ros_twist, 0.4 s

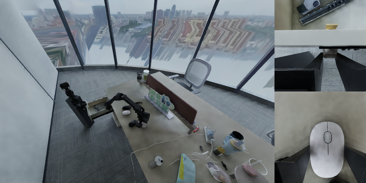R -95 -804 20, -5 -23 -97, -98 19 0, 53. L -34 102 -142, 31 -24 -92, -66 -75 -3, 18. Camera -640 -915 991, 72 23 -66, 31 -95 0

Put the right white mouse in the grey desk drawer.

right_twist: {linear: {x: 0.000, y: 0.000, z: 0.074}, angular: {x: 0.00, y: 0.00, z: 0.00}}
right_gripper: {position: 0.044}
left_twist: {linear: {x: 0.000, y: 0.000, z: 0.000}, angular: {x: 0.00, y: 0.00, z: 0.00}}
left_gripper: {position: 0.013}
